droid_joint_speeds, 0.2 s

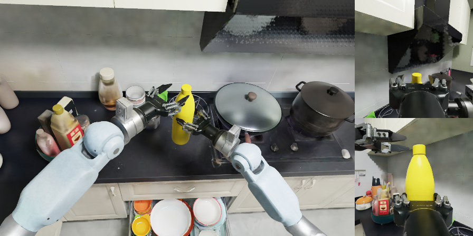R joints -122 -29 127 97 107 -26 -3, 607 -97 389, 71 70 0, 70 -71 0, 67. L joints 78 64 -86 -80 -147 20 1, 571 -79 529, 70 -71 -6, -71 -70 0, 74. Camera 1 2 1070, 64 -10 -76, -6 -100 7

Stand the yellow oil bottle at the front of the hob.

[0.05, 0.24, 0.01, 0.01, -0.03, -0.11, -0.03, 0.74, -0.17, -0.32, 0.08, -0.24, 0.11, 0.13, 0.04, 0.28]
